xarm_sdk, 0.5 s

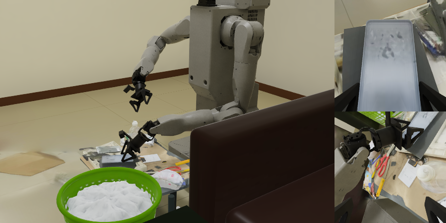R 399 -173 256, 37 73 -58, 29 -68 -67, 88. L 599 -27 64, 62 -33 -71, -46 -89 1, 73. Camera 1364 1494 927, -53 -78 -34, -83 56 0
right.set_servo_cartesian([398.8, -173.2, 255.9, -130.6, -27.6, -5.1])
right.set_gripper_position(832)
left.set_servo_cartesian([599.2, -26.7, 64.0, 179.5, -44.6, -27.0])
left.set_gripper_position(693)

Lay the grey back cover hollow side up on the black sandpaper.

right.set_servo_cartesian([396.9, -171.5, 255.7, -129.8, -27.2, -5.2])
right.set_gripper_position(850)
left.set_servo_cartesian([599.6, -23.4, 63.2, 179.9, -44.5, -27.2])
left.set_gripper_position(598)
